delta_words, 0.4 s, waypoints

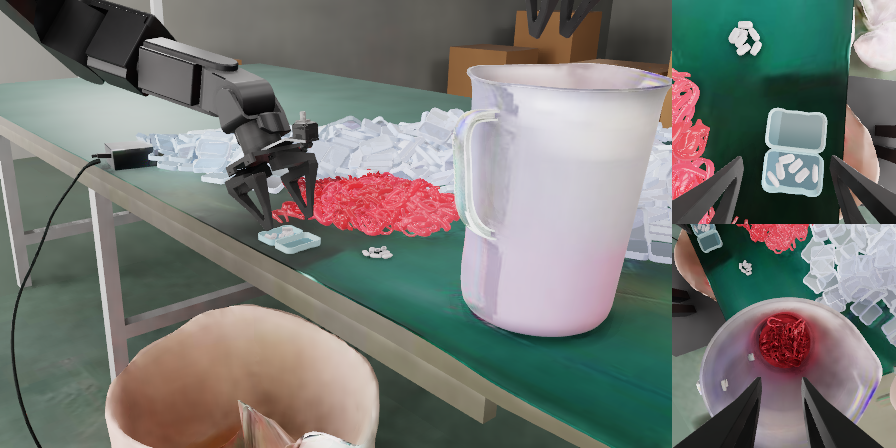R 214 37 704, -8 97 24, 94 0 33, 33. L -65 303 896, 35 87 -34, -69 -1 -73, 72. Camera 337, 0 33 94, 100 -1 0

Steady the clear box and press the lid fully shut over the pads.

R right 0 open 1 L left 15 down 4 away 9 tipnear 11 cw 5 tipright 11 open 1
